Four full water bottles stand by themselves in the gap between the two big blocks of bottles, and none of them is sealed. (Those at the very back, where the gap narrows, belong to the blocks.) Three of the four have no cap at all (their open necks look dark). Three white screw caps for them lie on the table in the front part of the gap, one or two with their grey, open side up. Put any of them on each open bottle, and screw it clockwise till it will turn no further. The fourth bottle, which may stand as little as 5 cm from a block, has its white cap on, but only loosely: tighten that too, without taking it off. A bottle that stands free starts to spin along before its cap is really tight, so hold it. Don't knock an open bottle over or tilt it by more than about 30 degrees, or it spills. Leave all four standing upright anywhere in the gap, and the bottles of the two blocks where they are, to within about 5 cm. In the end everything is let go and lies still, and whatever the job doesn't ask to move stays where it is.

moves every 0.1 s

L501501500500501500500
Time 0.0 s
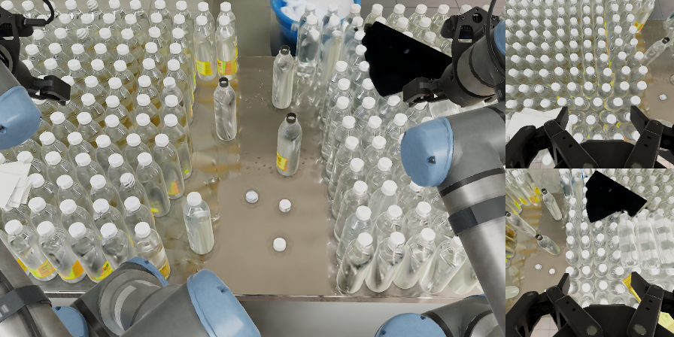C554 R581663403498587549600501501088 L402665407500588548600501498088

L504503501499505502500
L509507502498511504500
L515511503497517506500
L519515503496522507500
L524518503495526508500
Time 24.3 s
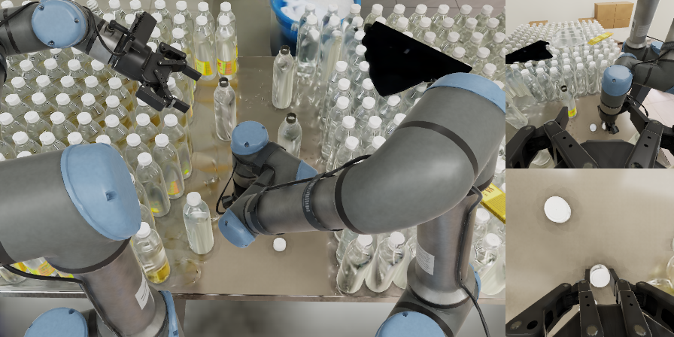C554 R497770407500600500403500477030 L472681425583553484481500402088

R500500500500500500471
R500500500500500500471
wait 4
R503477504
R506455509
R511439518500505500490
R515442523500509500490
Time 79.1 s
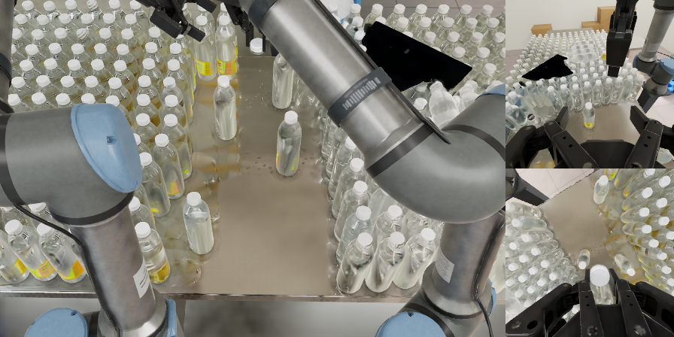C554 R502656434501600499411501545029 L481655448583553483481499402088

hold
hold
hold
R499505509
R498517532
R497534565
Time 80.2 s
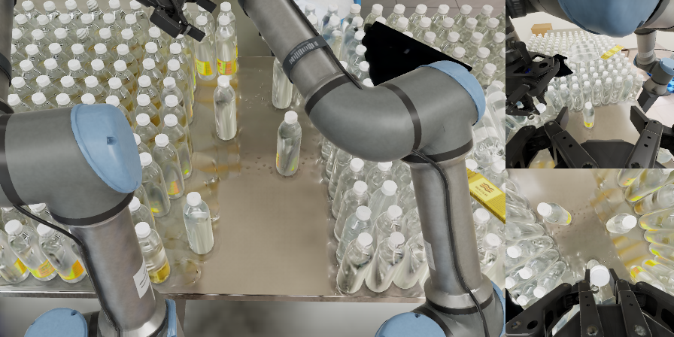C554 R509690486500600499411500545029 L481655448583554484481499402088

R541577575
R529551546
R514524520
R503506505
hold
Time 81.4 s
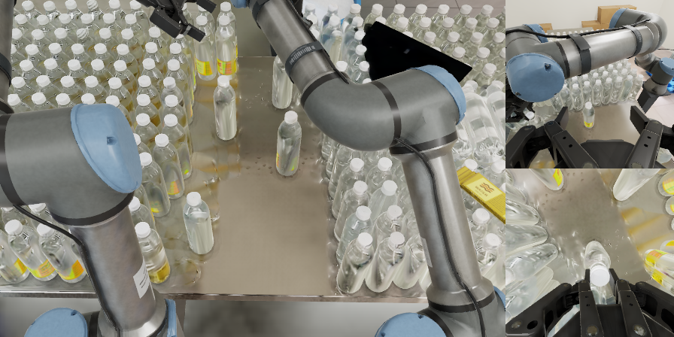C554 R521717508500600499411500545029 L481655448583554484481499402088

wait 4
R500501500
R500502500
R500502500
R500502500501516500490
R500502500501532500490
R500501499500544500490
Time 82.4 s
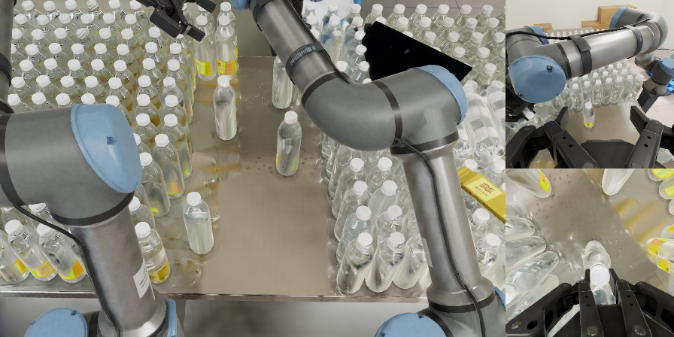C554 R521718508500600500421500561029 L481655448583554484481499402088

R500500499500543500490
R499501500500543500490
R499502500500543500490
R499500500500543500490
R499501500500543500490
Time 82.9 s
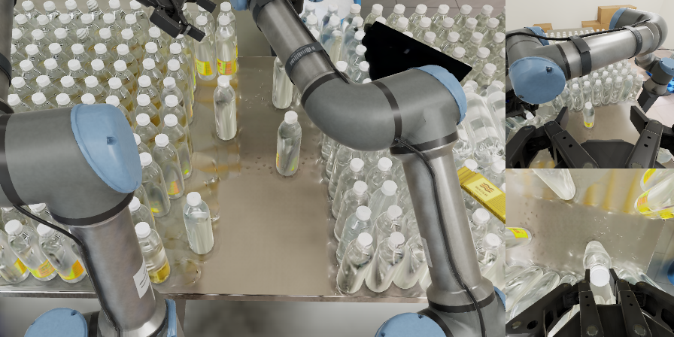C554 R521719508500600500485500599029 L481655448583554484481499402088

R499501500500543500490
R499501500500543500490
R499501501500543500490
R499501501500543500490
R499502500500544500490
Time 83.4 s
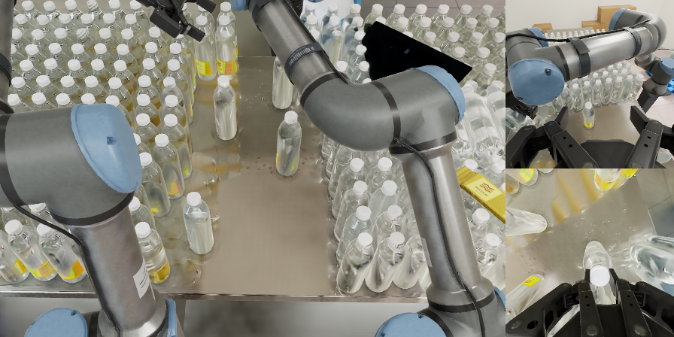C554 R521719508500600500552500586029 L481655448583554484481499402088

R499502500500544500490
R499502500500543500490
R500502500500543500490
R500502500500543500490
R500502500500544500490
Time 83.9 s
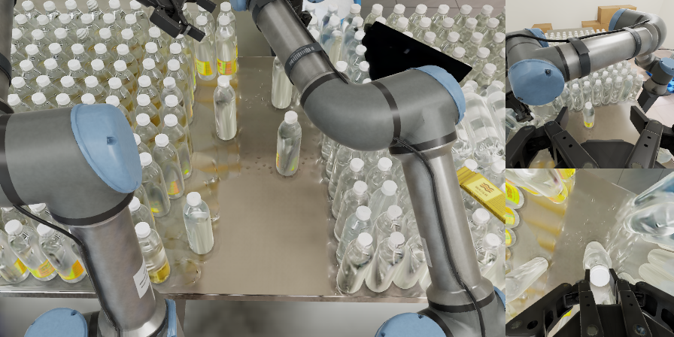C554 R520719508500600500595500532029 L481655448583554484481499402088

R500502499500543500490
R501502499500543500490
R500502499499543500490
R500501499499544500490
R500501499499543500490
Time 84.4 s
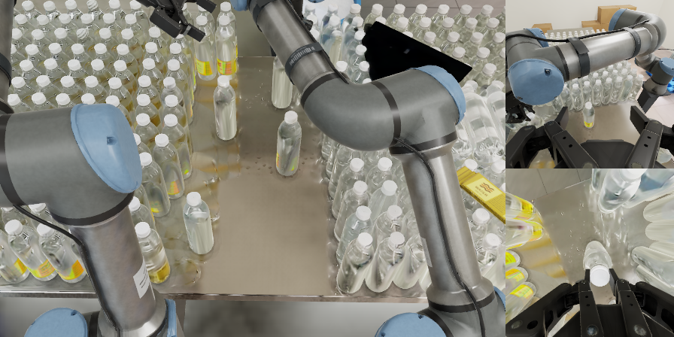C554 R520719508500600500593500464029 L481655448583554484481499402088

R500501499500543500490
R500501499500543500490
R500501499500544500490
R500501500500543500490
R500501500500560500490
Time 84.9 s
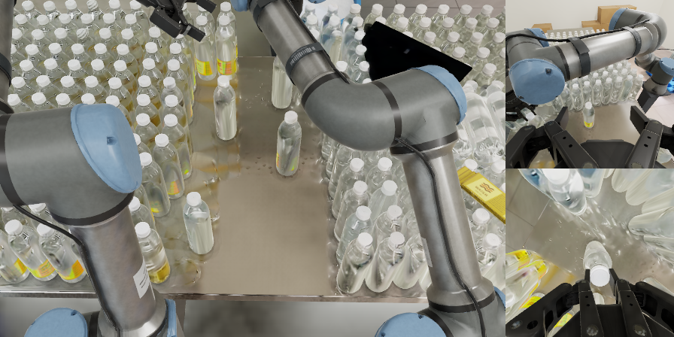C554 R520719508500600500555500416029 L481655448583554484481499402088

R500501500500534500490
R500502499499522500490
R500501500500528500490
R500501499499505500490
R500500500
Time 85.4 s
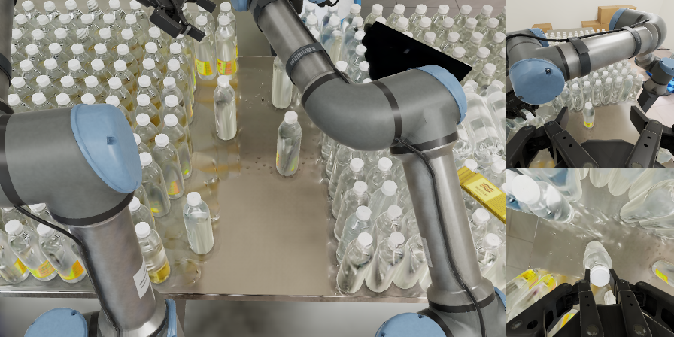C554 R521719508500600500533500406029 L481655448583554484481499402088

hold
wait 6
R500500501
R500499501
R500498500
R500498500
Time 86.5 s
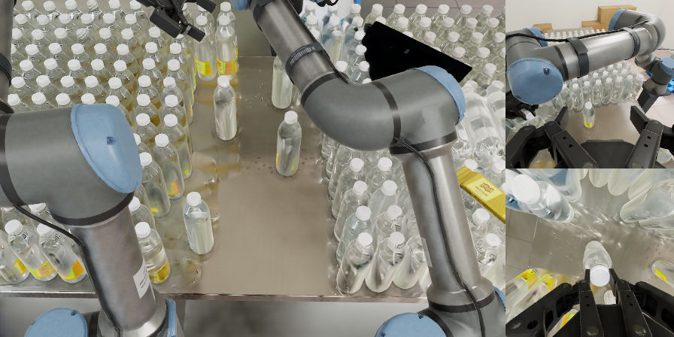C554 R521719508500600499533499406029 L481655448583554484481499402088

R500500500
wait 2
R500499500
hold
L503509516
L510530549
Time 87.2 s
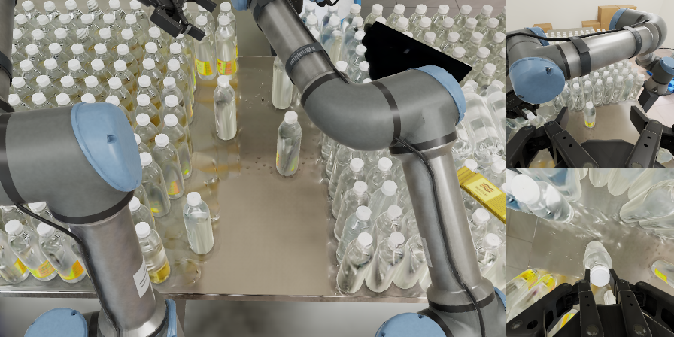C554 R521719508500600499533499406029 L481657452583554484481499402088

L518551578499499500500
L519551571
L512530537
L504509510
hold
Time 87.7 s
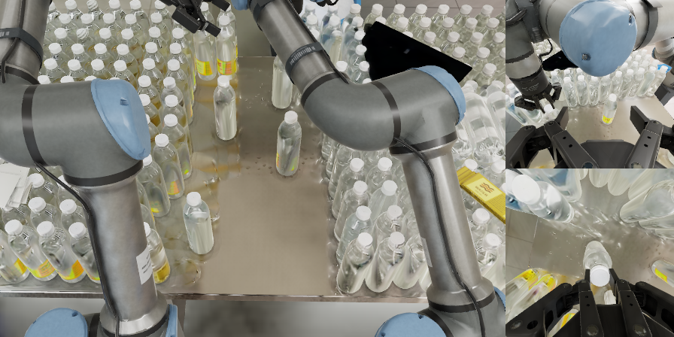C554 R521719508500600499533499406029 L486671472583554484482499402088

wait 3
L503507507
L510524525
L520548549
L531572566
L539589571
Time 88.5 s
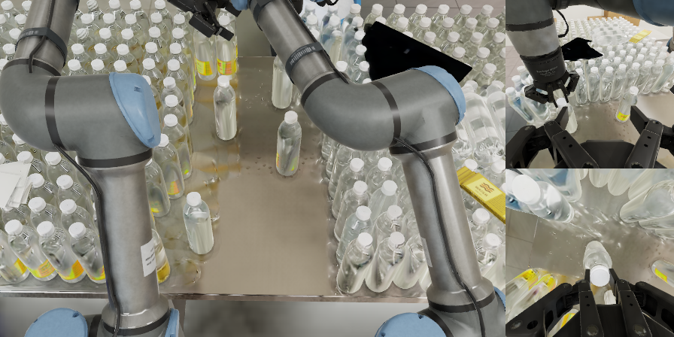C554 R521719508500600499533499406029 L495690490583554484482499402088

L544598566501501500500
L544596554
L539583539
L526556522500500499500
L512526509
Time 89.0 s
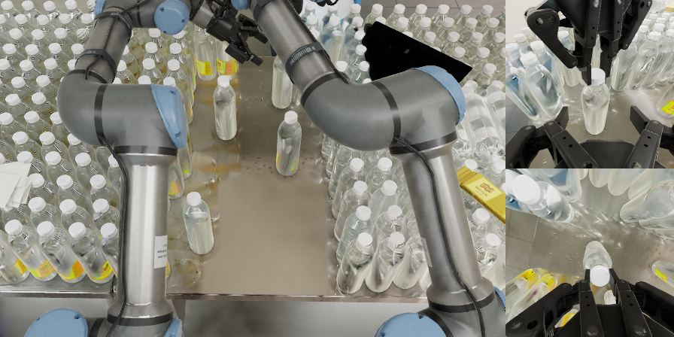C554 R521719508500600499533499406029 L511726510583553484481500402088

L503506502
hold
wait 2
L513511498
L534530494
L543537491
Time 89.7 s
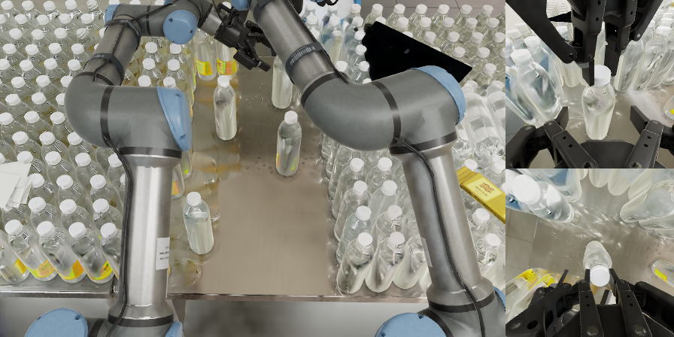C554 R521719508500600499533499406029 L518732509583553484481500402088

L528524494
L508507498
hold
hold
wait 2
L500500500500500500460
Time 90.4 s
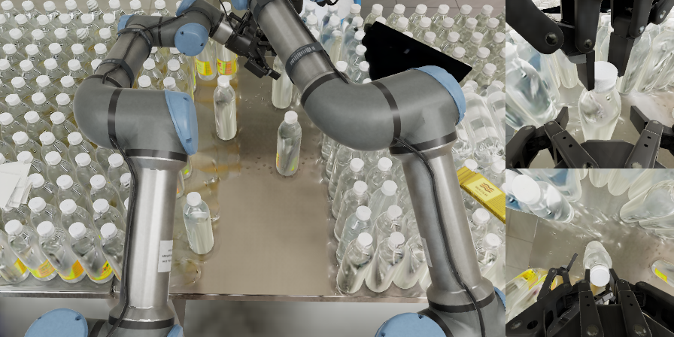C554 R521719508500600499533499406029 L523736508583553484481500402087

L500500500500500500460
L500500500500500500460
L500500500500500500460
L500500500500500500460
L500500500500500500460
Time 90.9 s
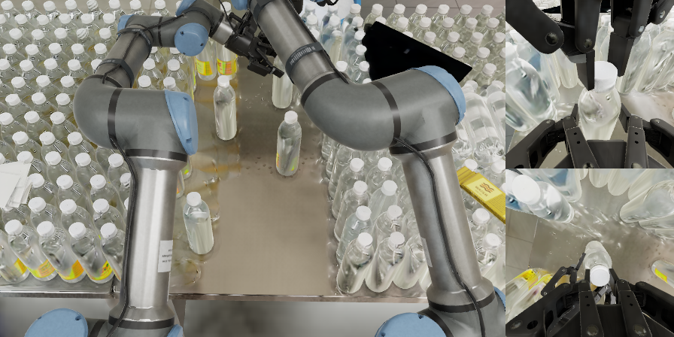C554 R521719508500600499533499406029 L523736508583553484481500402058

L500500500500500500460
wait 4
R500500500500511500490
R500500500500521500490
R500500500500529500490
R500500500500500500490
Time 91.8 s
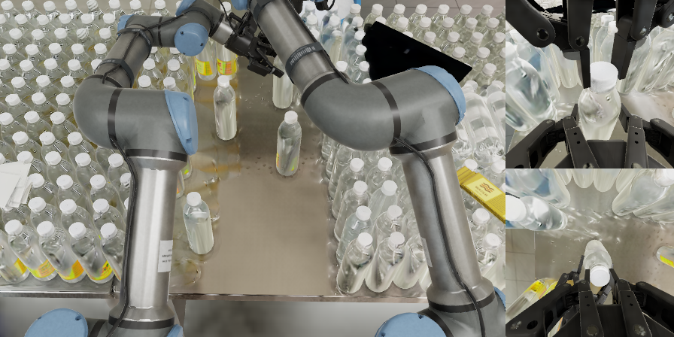C554 R520719508500600499511499401030 L523736508583553484481500402057

R500500500500500500490
R500500500500497500490
R500500500500508500490
hold
hold
R500500500500511500490
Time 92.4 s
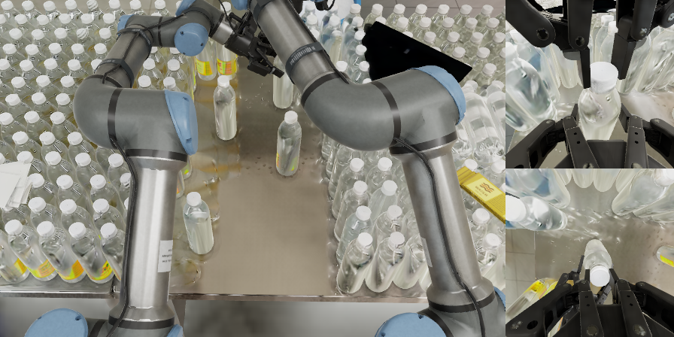C554 R520719508500600499511499401030 L523736508583553484481500402057

R500500500500521500490
R500500500500518500490
R500500500500508500490
hold
hold
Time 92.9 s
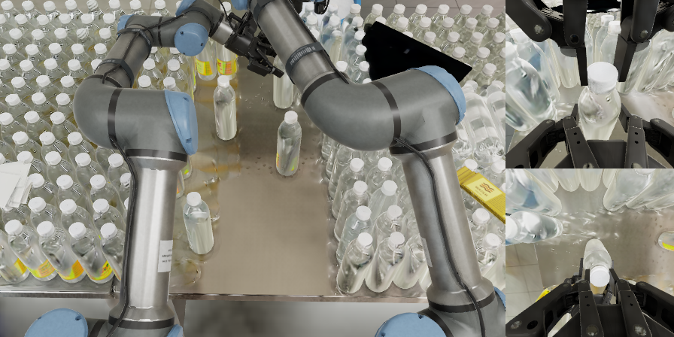C554 R520719509500600499493499400030 L523736508583553484481500402057

R500500500500500500521 L500500500500500500531
R501500500500500500521 L500500500500500500530
R501499500500500500521 L499499500500500500530
R501499500500500500513 L499499500500500500522
R500488499 L482488503500500500510
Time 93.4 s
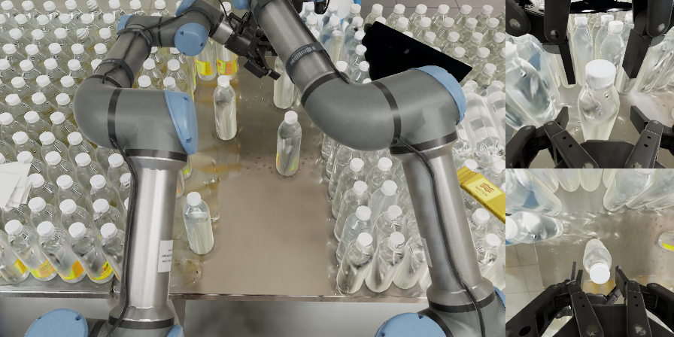C554 R521719509499600499493499400051 L522736508583553484481499402088

R500477499 L466477506
R501468496 L455467504
R501468494 L457465499
R503467485500500500537 L462463489
R504462479500500500537 L466462482
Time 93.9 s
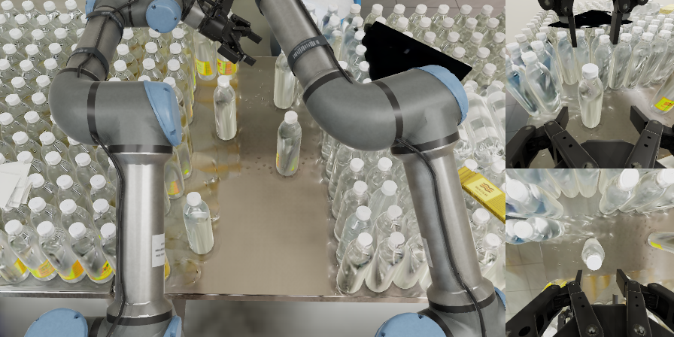C554 R521706506499600500493500400052 L506724508583553484481499402088

R506461470500500500536 L472461473
R507462467499500500522 L475461470
R508463463500500500509 L478462467
R508463461 L479462466
R505478475 L487476478
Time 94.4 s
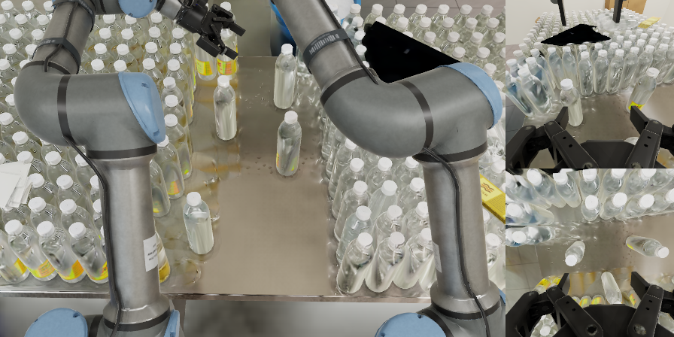C554 R525688491499600500493500400088 L494706494583553484481499402088

R502491490 L494489491
hold
R499502500
R499502500
R499502500
hold
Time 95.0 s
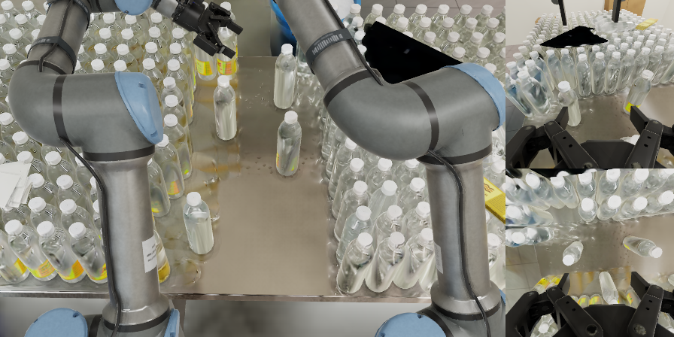C554 R525686489499600500493500400088 L493703492583553484481500402088

hold
hold
hold
hold
hold
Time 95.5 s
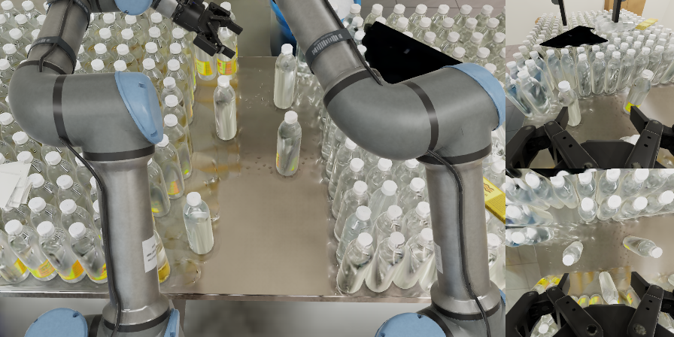C554 R525686489499600500493500400088 L493703492583553484481500402088

hold
hold
hold
hold
hold
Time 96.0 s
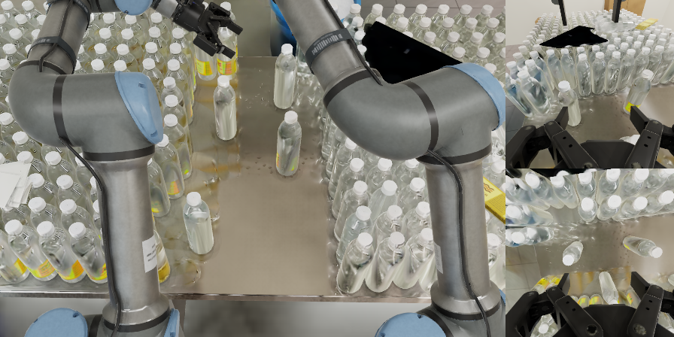C554 R525686489499600500493500400088 L493703492583553484481500402088

hold
hold
hold
hold
hold
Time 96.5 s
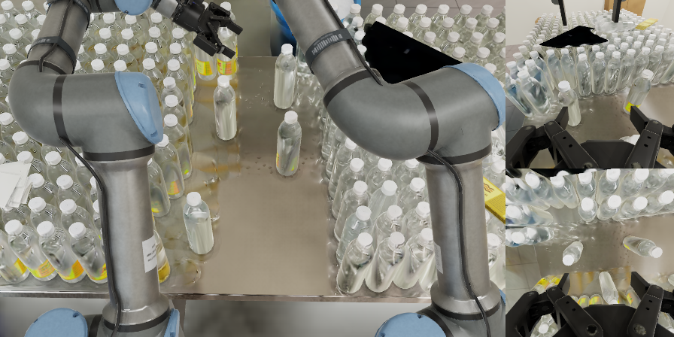C554 R525686489499600500493500400088 L493703492583553484481500402088

done
